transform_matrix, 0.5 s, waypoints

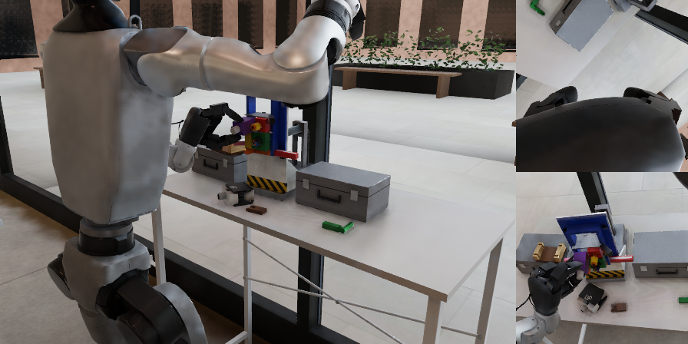R 344 -220 396, 60 9 -80, 54 69 48, 53, tips -27 54 130, -29 117 127, -56 47 56. L 313 27 180, 77 -63 -13, 3 -16 99, 30, tips 11 59 125, 10 95 130, 44 34 51. Camera -389 -638 381, 72 62 -30, 65 -76 0
right matrix: -0.592 0.537 0.601 0.344 0.716 0.693 0.085 -0.220 -0.371 0.480 -0.795 0.396; gripper: 0.053; thumb: -0.027 0.054 0.130; index: -0.029 0.117 0.127; middle: -0.056 0.047 0.056
left matrix: 0.640 0.033 0.768 0.313 0.761 -0.165 -0.627 0.027 0.105 0.986 -0.131 0.180; gripper: 0.030; thumb: 0.011 0.059 0.125; index: 0.010 0.095 0.130; middle: 0.044 0.034 0.051

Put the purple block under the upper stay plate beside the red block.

right matrix: -0.592 0.537 0.601 0.344 0.715 0.694 0.085 -0.220 -0.371 0.480 -0.795 0.395; gripper: 0.058; thumb: -0.027 0.055 0.130
left matrix: 0.642 0.031 0.766 0.322 0.759 -0.164 -0.630 0.026 0.106 0.986 -0.129 0.177; gripper: 0.000
